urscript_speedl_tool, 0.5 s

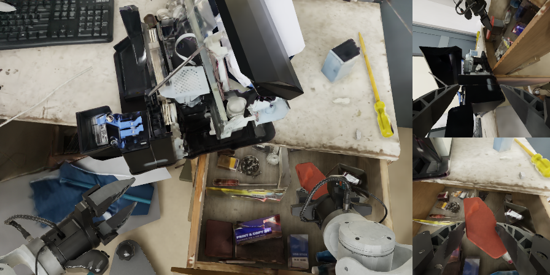R 236 799 241, 0 75 66, 100 0 0, 59. L -140 690 206, 68 24 69, -11 97 -23, 78. Camera 783, 0 91 42, 100 0 0

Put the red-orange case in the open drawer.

speedl(in_tool([-0.037, -0.004, 0.037, -0.18, -0.04, 0.20]), a=5) # right
rq_move(195) # right
speedl(in_tool([0.000, 0.000, 0.000, 0.00, 0.00, 0.00]), a=5) # left
rq_move(0) # left
